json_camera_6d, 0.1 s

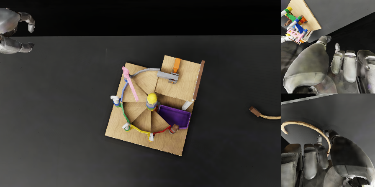R 507 62 1016, 20 -17 97, 61 79 1, 17, tips -46 -82 194, -43 -105 194, -26 -77 96, -8 -80 90, 10 -86 79. L -292 -149 826, 26 17 95, -10 -98 20, 29, tips -47 77 194, -46 114 194, -25 79 99, -6 81 93, 14 87 84. Camera 1030, 0 -20 -98
{"right": {"position": [0.507, 0.062, 1.016], "rotation": [0.763, -0.591, -0.261, 0.614, 0.790, 0.008], "gripper": 0.017, "thumb": [-0.046, -0.082, 0.194], "index": [-0.043, -0.105, 0.194], "middle": [-0.026, -0.077, 0.096], "ring": [-0.008, -0.080, 0.090], "little": [0.010, -0.086, 0.079]}, "left": {"position": [-0.292, -0.149, 0.826], "rotation": [-0.961, 0.143, 0.236, -0.096, -0.975, 0.199], "gripper": 0.029, "thumb": [-0.047, 0.077, 0.194], "index": [-0.046, 0.114, 0.194], "middle": [-0.025, 0.079, 0.099], "ring": [-0.006, 0.081, 0.093], "little": [0.014, 0.087, 0.084]}}

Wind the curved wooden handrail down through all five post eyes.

{"right": {"position": [0.508, 0.059, 1.018], "rotation": [0.764, -0.588, -0.265, 0.613, 0.790, 0.012], "gripper": 0.016, "thumb": [-0.046, -0.082, 0.194], "index": [-0.043, -0.105, 0.194], "middle": [-0.026, -0.077, 0.096], "ring": [-0.008, -0.080, 0.090], "little": [0.010, -0.086, 0.079]}, "left": {"position": [-0.292, -0.149, 0.826], "rotation": [-0.961, 0.143, 0.237, -0.096, -0.975, 0.199], "gripper": 0.031, "thumb": [-0.047, 0.077, 0.194], "index": [-0.046, 0.114, 0.194], "middle": [-0.025, 0.079, 0.099], "ring": [-0.006, 0.081, 0.093], "little": [0.014, 0.087, 0.084]}}
